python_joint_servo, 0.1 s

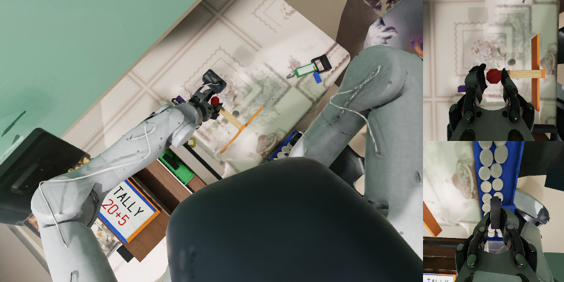R joints 19 -70 -68 -134 139 -9 -54, 175 -212 82, 12 -17 -98, -86 -51 -2, 19. L joints 17 -72 10 -79 20 5 -25, 452 -82 115, 32 -59 -74, -87 -49 1, 30. Camera 190 20 1054, 15 -5 -99, -32 -95 0
right.servo_j([0.335, -1.224, -1.184, -2.345, 2.433, -0.156, -0.948])
right.gripper.move(0.019)
left.servo_j([0.300, -1.252, 0.166, -1.380, 0.345, 0.084, -0.438])
left.gripper.move(0.030)

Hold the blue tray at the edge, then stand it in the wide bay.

right.servo_j([0.362, -1.216, -1.178, -2.364, 2.447, -0.145, -0.951])
right.gripper.move(0.000)
left.servo_j([0.289, -1.252, 0.158, -1.349, 0.339, 0.061, -0.439])
left.gripper.move(0.000)
